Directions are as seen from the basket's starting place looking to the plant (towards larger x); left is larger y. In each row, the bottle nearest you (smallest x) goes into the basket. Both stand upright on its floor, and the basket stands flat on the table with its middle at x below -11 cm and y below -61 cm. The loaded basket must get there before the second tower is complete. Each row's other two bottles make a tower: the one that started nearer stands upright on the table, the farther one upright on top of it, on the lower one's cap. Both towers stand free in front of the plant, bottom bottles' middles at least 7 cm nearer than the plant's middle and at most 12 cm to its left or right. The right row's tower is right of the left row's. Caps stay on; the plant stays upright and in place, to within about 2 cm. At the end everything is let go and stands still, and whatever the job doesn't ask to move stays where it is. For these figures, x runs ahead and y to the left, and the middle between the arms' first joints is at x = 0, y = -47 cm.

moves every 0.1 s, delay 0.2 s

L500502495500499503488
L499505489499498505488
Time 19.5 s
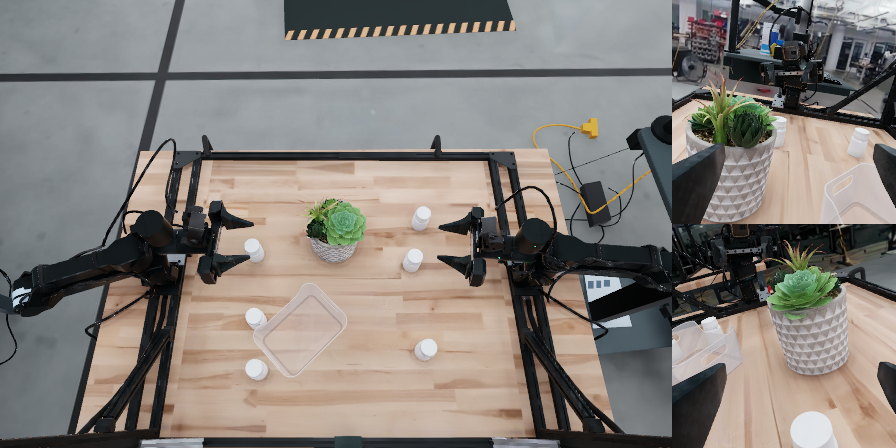C566 R562726337402514515518522596080 L457716333600500501501483401080

L498510476499496511493
L497514466498494517500
L496518458497492522500
L497511473499494514500
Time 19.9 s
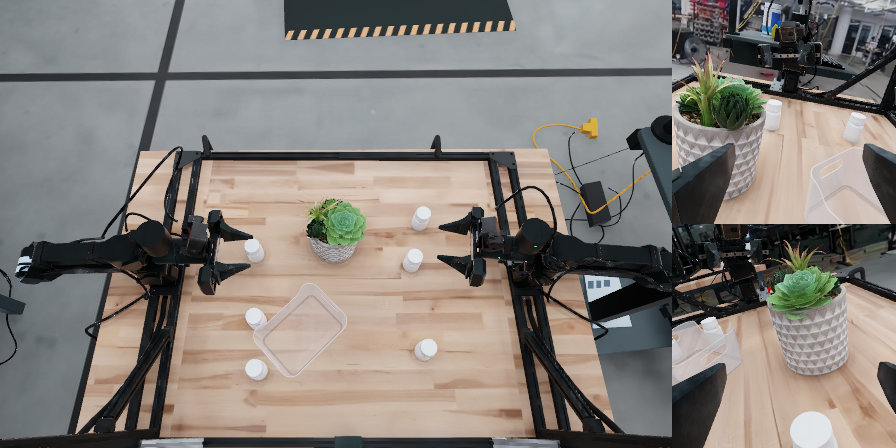C566 R562726337402514515518522596080 L457719324599515505507482402069

L497512468499494514500
L497519454498493522500
L496518445496490524500
L496520445496490525500
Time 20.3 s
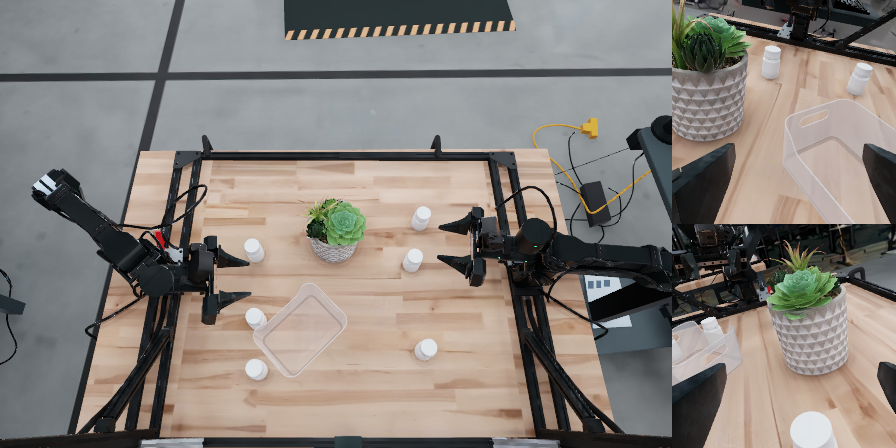C566 R562726337402514515518522596080 L456725308591539513521483404069

L495522445497491526500
L495521444496491526500
L495522444496492527500
L495519450497493524500
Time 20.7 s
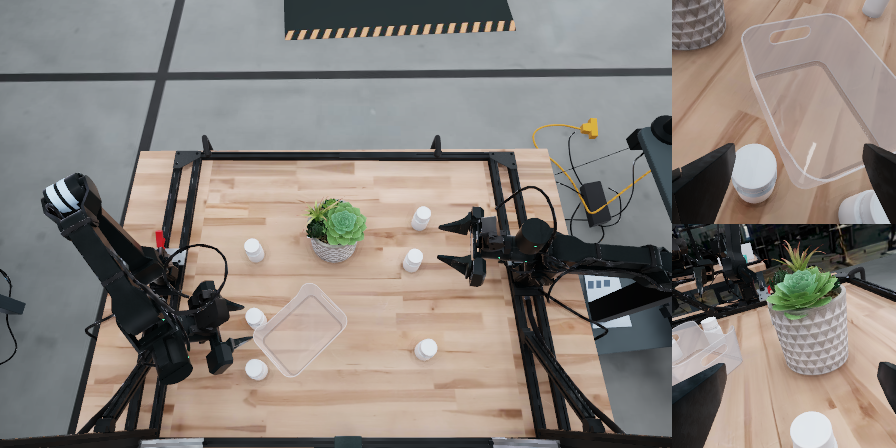C566 R562726337402514515518522596080 L455735286568570522540490409069

L495516457497493521500
L497511470498495514500
L498506480498497509500
L499503492500499504500
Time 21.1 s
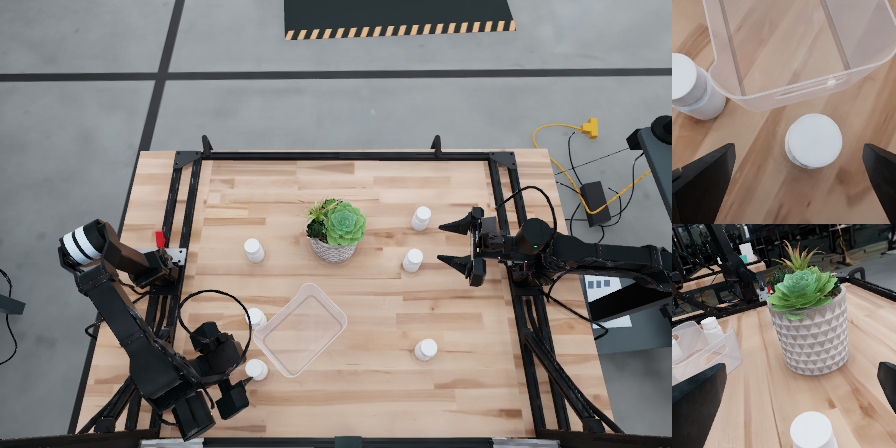C566 R562726337402514515518522596080 L453741269543587523550499413069

L500501497
hold
hold
hold
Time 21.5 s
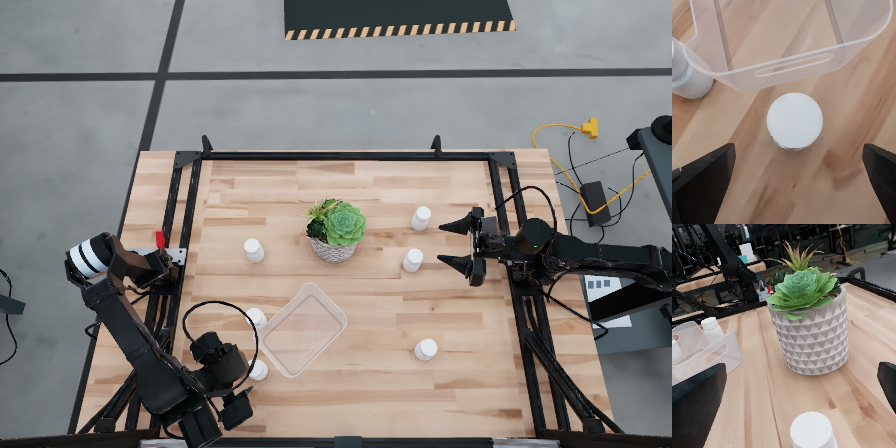C566 R562726337402514515518522596080 L453742267539589524551501414069

hold
L503503502
L504508504
L508517506
L512524508500501499500
L510521506
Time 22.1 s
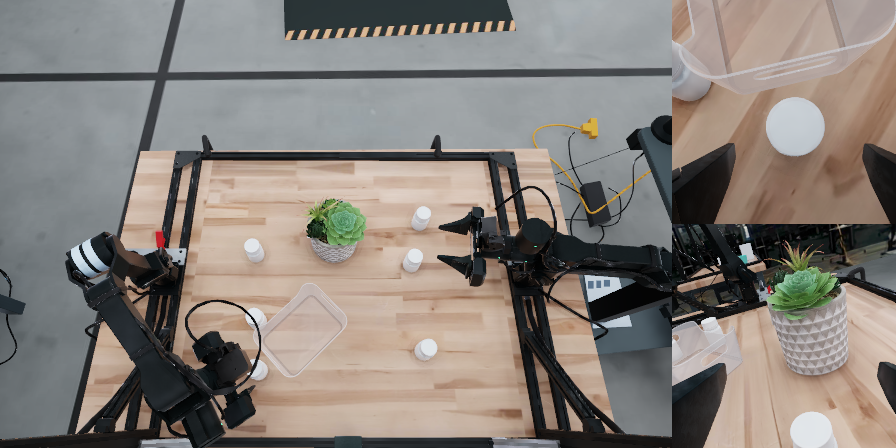C566 R562726337402514515518522596080 L455746268540589524551500414069

L507515504
L503506502
L501503502
hold
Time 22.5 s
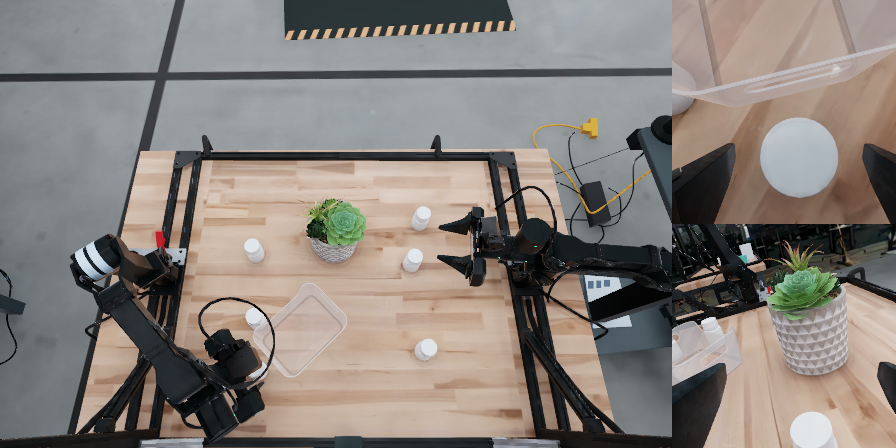C566 R562726337402514515518522596080 L458752270541588523551499414069

hold
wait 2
R500500500500500500488 L499500500500500501460
R500500500500500500488 L499500500500500500460
R500500500500500500493 L500500500500500500468
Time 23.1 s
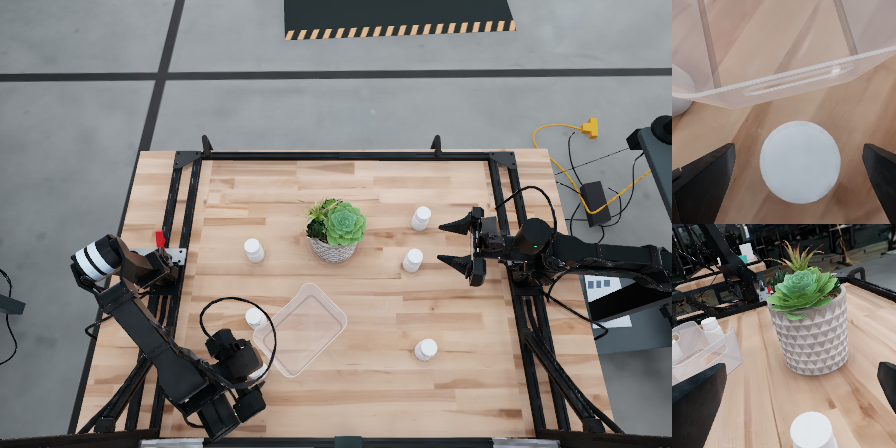C566 R562726337402514515518522596075 L458752270540589523550500414056

L500500500500500500488
L500499499499500500488
L500500499500500500488
R500501497500499498500 L500494501
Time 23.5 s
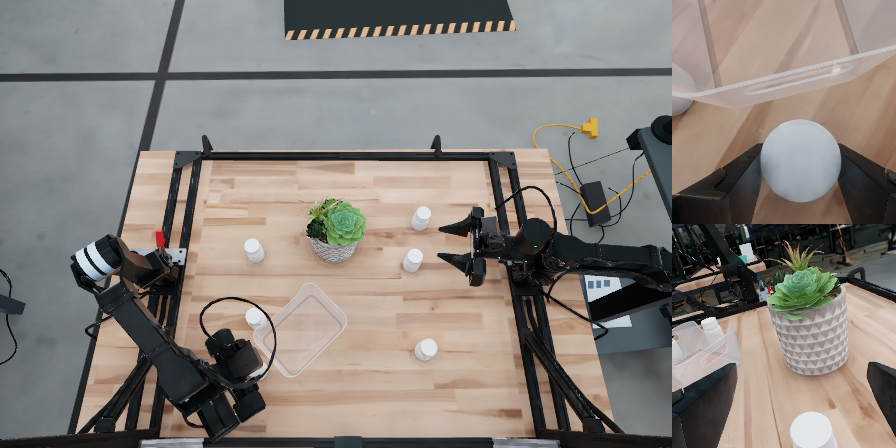C566 R562726337402514515518522596069 L458752270540589523550499414037

R500503494501498497500 L500488501
R499505485502495493500 L500473501
R498507479504493489500 L499461502
R498509470505490485500 L498447505499503500490
R498512465506488482500 L497441509500505500490
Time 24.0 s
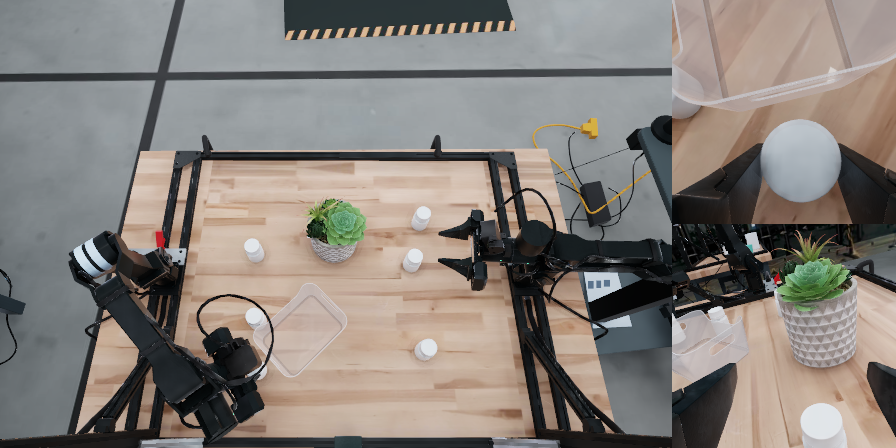C566 R562727332403521509513518597069 L458742270540589523551499414037

R498513460506486480500 L497438514500509500490
R498513459506486479500 L496440518500511499490
R497512458506486479500 L499447524501518499490
R498513458506486479500 L500454527501524499490
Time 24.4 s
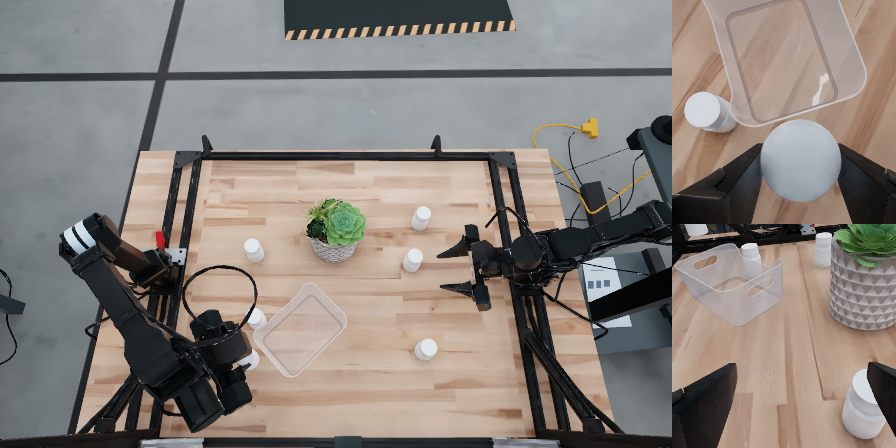C566 R562731317411546495498507600069 L457718275542589518540500409037

R498513459506485480500 L507470528501532499490
R499513458506485480500 L513483526501536499490
R498512459506486480500 L522503520501539499490
R499512460506486480500 L528515515501540499490
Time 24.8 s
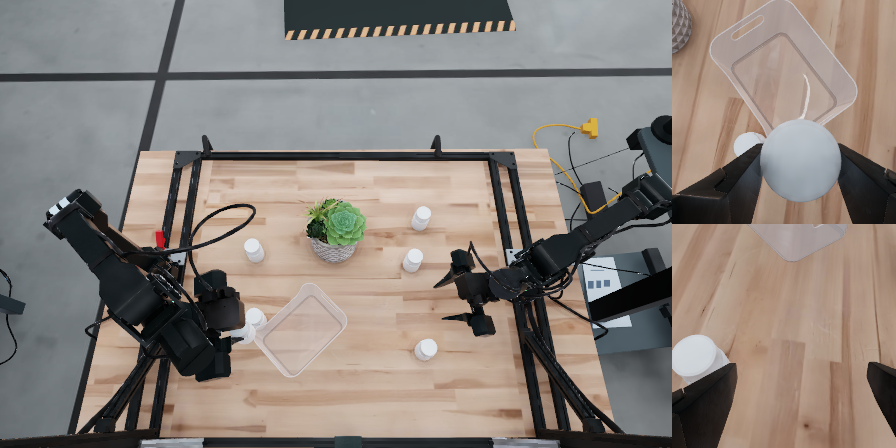C566 R562737300431571485479501598069 L459705286546589500501500400037

R499510468505489484500 L533529507501536499490
R500508473504490487500 L533535500501531499490
R499506483503494491500 L526540496500521499490
R499503489502496494500 L519538496500514499490
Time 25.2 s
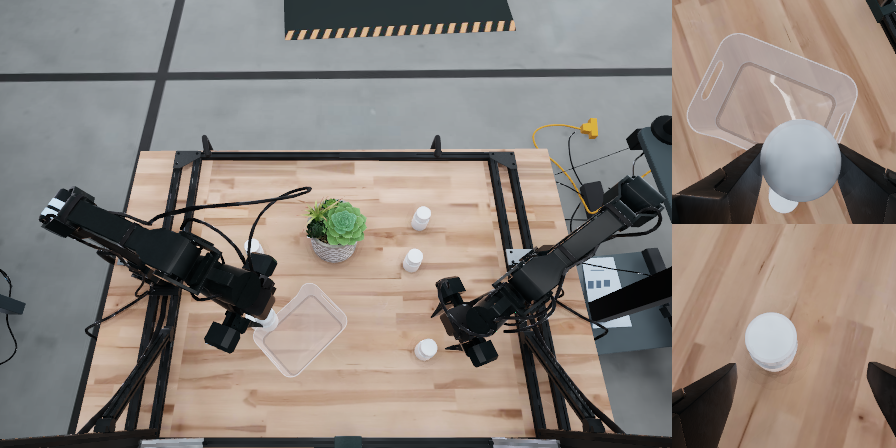C566 R562741287452586482464499593069 L471715291541589478453499412037

R500502495501498497500 L510529497500506500490
L504519498
L501509499
L500503500
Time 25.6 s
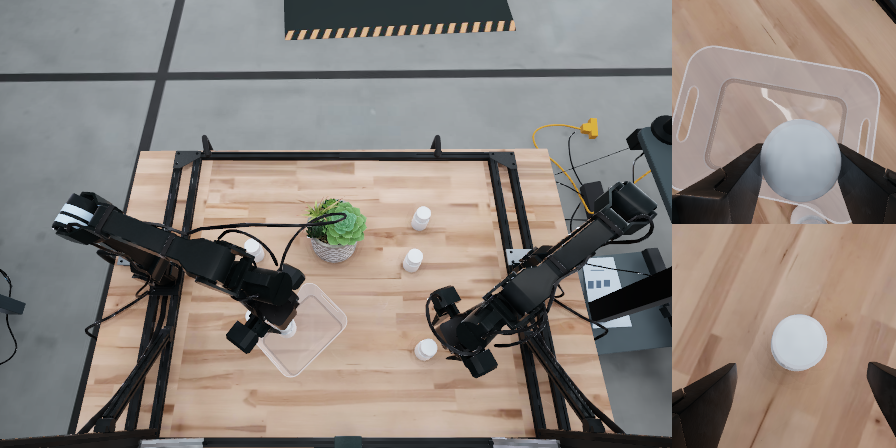C566 R562742284458589482460500592069 L476727290538588473443499418037

hold
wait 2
R499503500 L500504500
R498506500 L500509500
R494513498 L500522501
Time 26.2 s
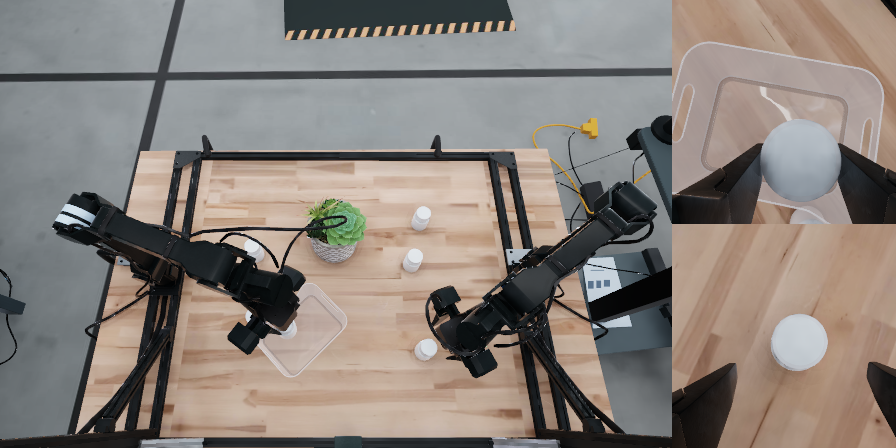C566 R561742284458589482460500592069 L476729290538588473443499418037

R492517497 L501531501
R490520497 L501539500
R490519496 L501540499
R493515497 L501533500
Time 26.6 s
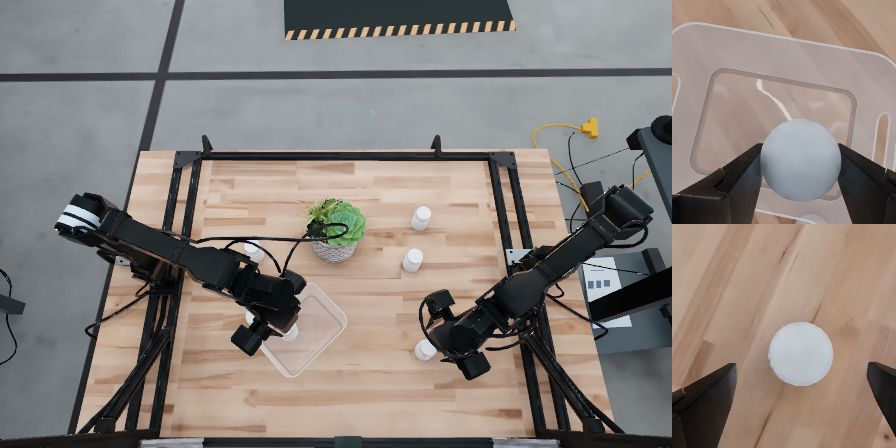C566 R558748283458589482460500592069 L476740290538588473443499418037

R495509498 L501525500
R498504499 L500515500
L500510500
L500504500
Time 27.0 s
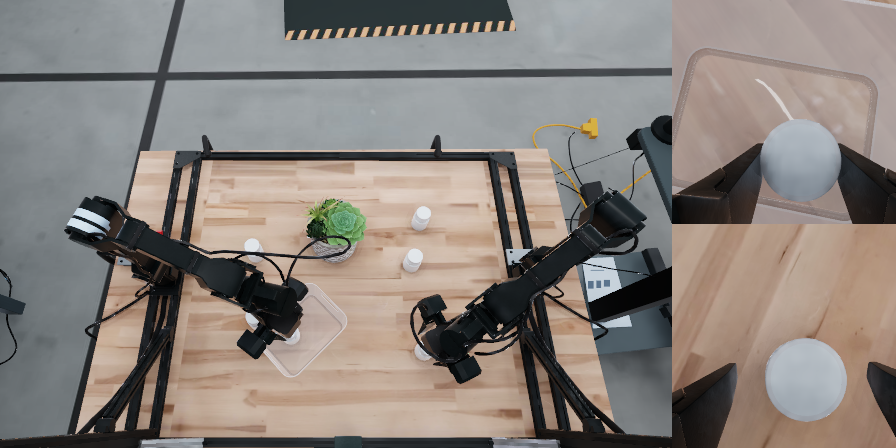C566 R556752282458589482460500592069 L476751290538588472442499418037

hold
hold
hold
R500500500499500500460 L500500500500500500518
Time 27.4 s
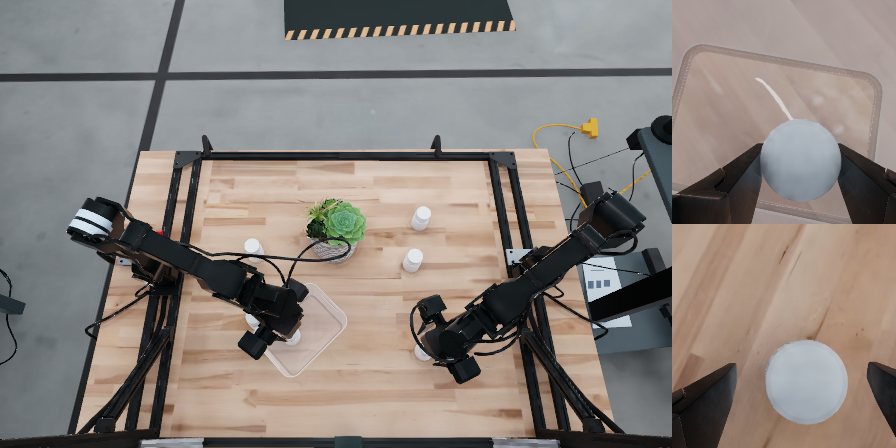C566 R556752282458589482460500592069 L476751290538588472442499418037

R500500500499500500460 L500500500500501500518
R500500500500501500469 L500500500499501500513
R500500500500501500487
R499499500500500500487
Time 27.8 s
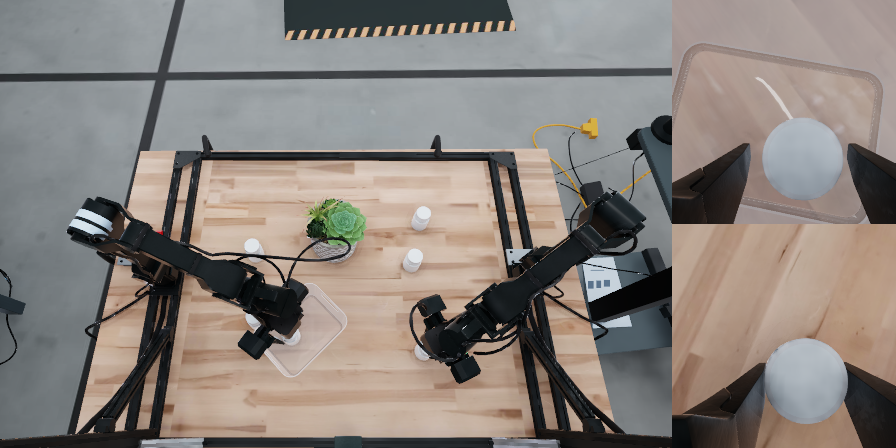C566 R556753282458589482460500592038 L476752290538588472442499418053

R500500500500500500487
hold
R500494500 L499497501
R499487501 L497494502
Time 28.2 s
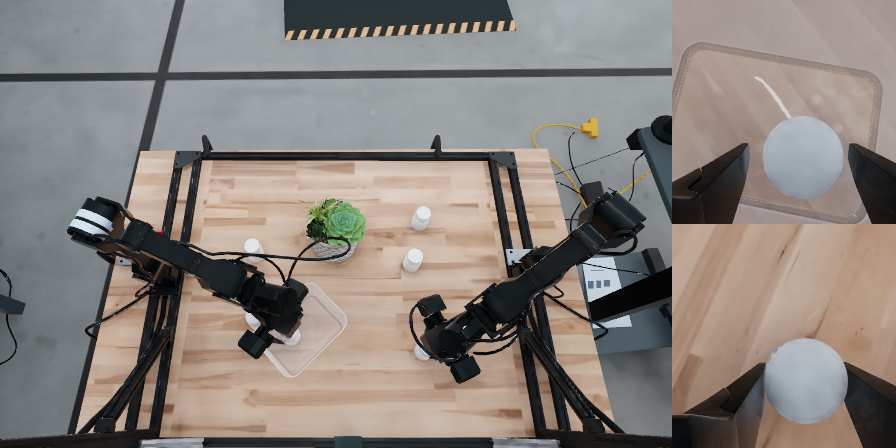C566 R557753282458589482460500592038 L476752290538588472442498418053

R486473504500499501490 L495487503
R475465508499498501490 L495480503
R459462513499497502490 L489477506500498500500
R449464514500497503490 L482476509
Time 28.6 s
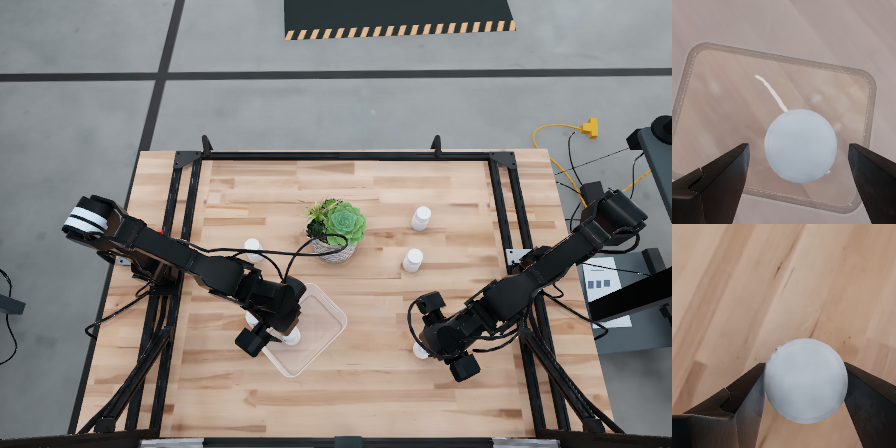C566 R551743284457588481460500592038 L474747291538588472442498418053

R442467516500497503490 L472482514501496501500
R440471517500496503490 L464487517501495501500
R440476517499496503490 L461495519501495501500
R439477518499496503490 L462499518500496500500
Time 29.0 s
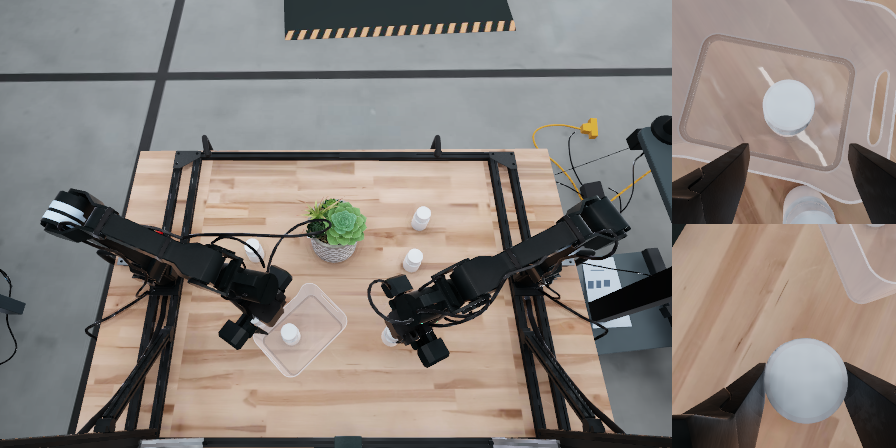C566 R529731289456587478456500590038 L464739295539589474446499416053

R438480517500496503490 L470505514500496500500
R438483517500496503490 L477508512500497501500
R445493515500496502490 L486509507
R453501513500497502490 L493509503
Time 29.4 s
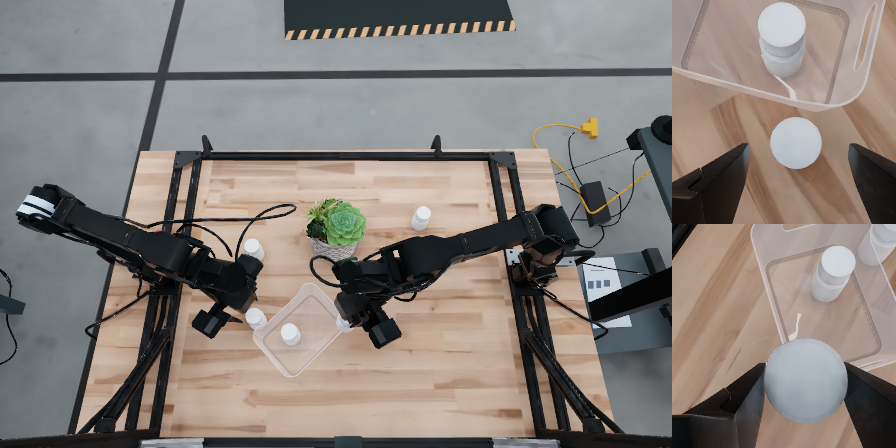C566 R503723296454585475452499588038 L451739301540589477451499413053

R471509508 L498505501
R486513503
R496508500
R499503500
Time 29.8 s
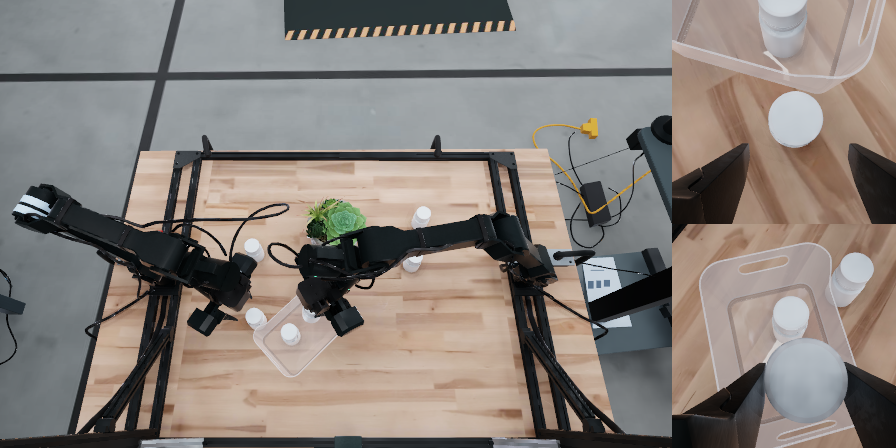C566 R490726299453584474449499586038 L450742302539589477451499413053

hold
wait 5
R499505500500500499490
R497509499501499498490
R496522497502499497490
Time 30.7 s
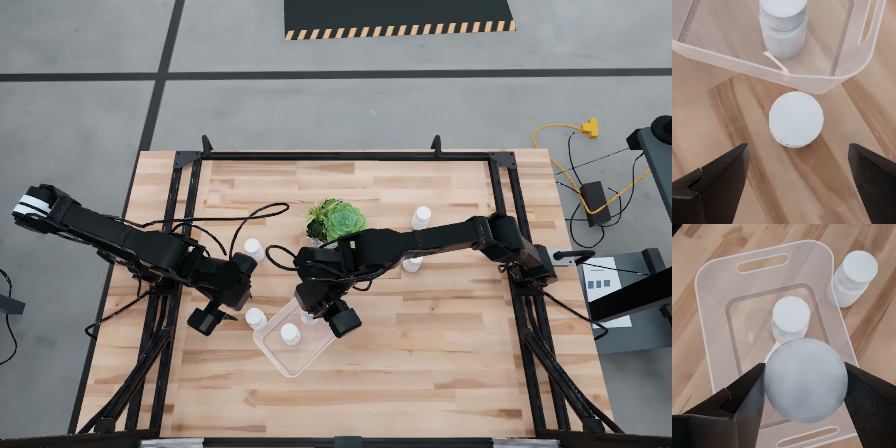C566 R490727299453584474449499586038 L450741302539589477451499413053

R495532497503500496490
R497541498503500495490
R498542499502500496490
R499535500
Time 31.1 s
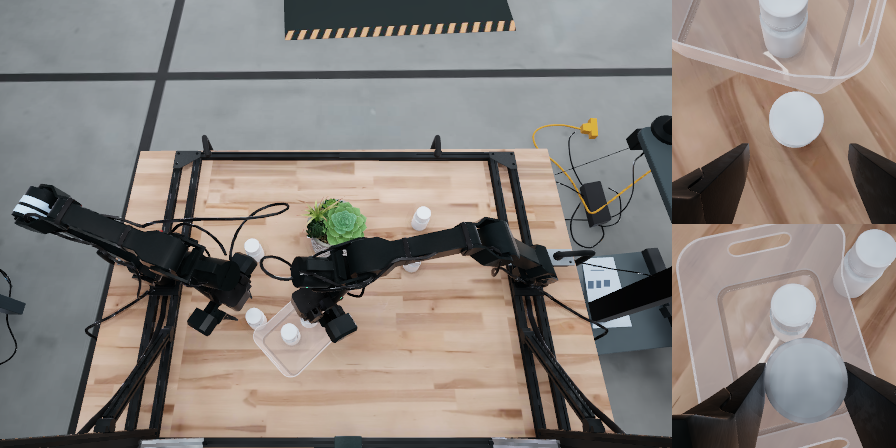C566 R488739298458588476449499586038 L450741302539589477451499413053

R499528500
R499516499
R499509499
R500504500
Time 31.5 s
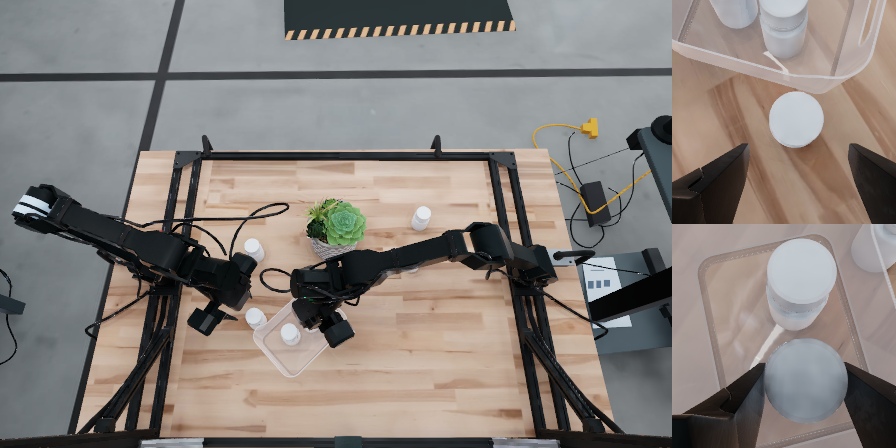C566 R488751298460588477449499586038 L450741302539589477451499413053

hold
hold
hold
hold
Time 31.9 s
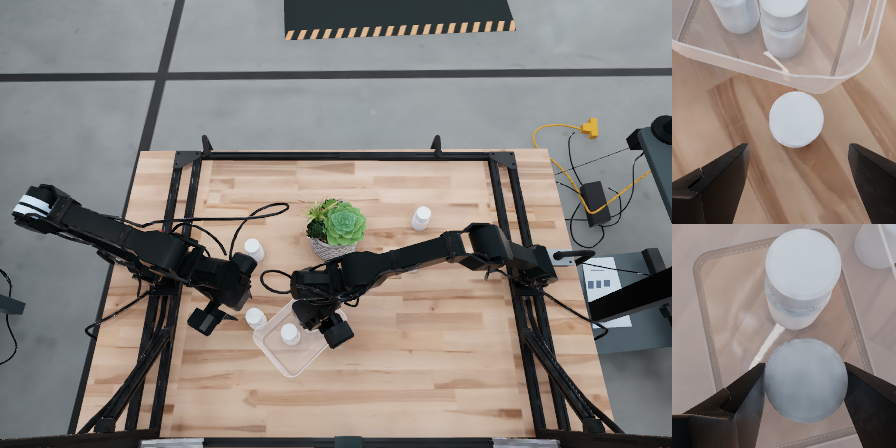C566 R488752298459588477449499586038 L450741302539589477451499413053

R500500500500500499517
R501500500500500499517
R500499500500500500513
hold
hold
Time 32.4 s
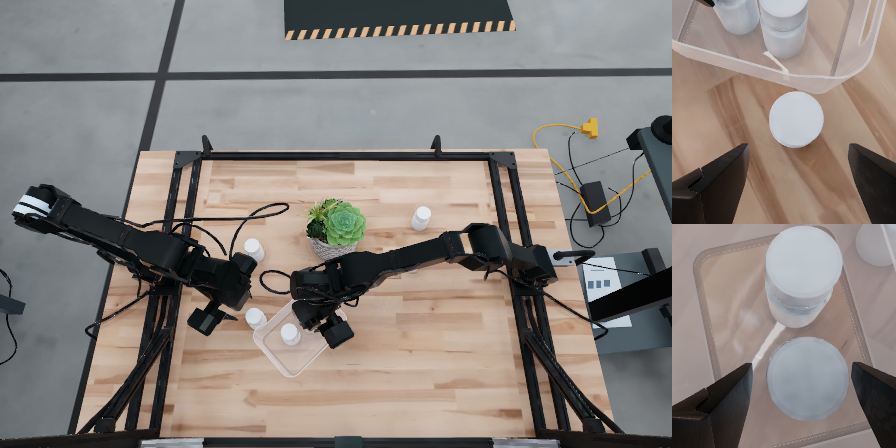C566 R488752298460589477449499586053 L450741302539589477451499413053

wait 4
R501495500
R501490500
R503478498501499500500
R505468493502497500500
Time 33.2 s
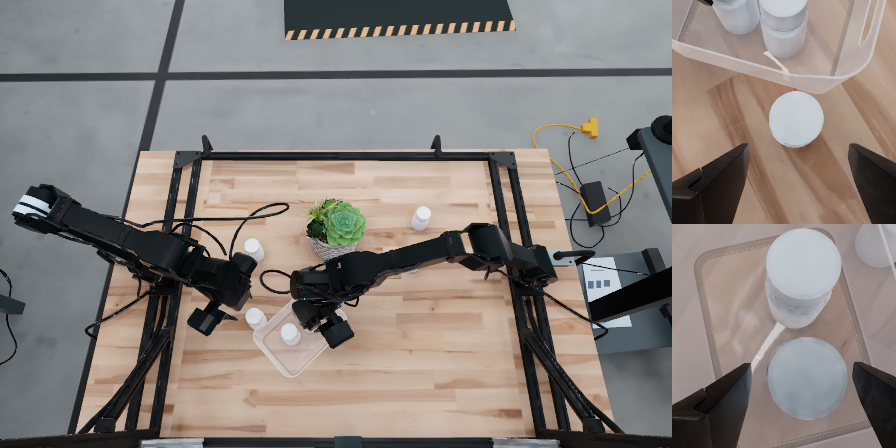C566 R488750298460589477449499586053 L450741302539589477451499413053

R513469480504492500500
R520475470506488500500
R522491467507487500500
R520500468507487500500
